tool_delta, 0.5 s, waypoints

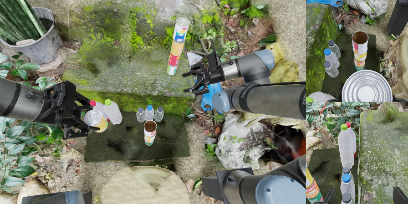R 168 560 372, -82 57 3, 3 0 100, 80. L -162 470 157, 57 82 7, 12 1 -99, 55. Camera 913, 4 90 44, 100 -5 0

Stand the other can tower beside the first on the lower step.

R434623441479500515499 L501500500499500499485
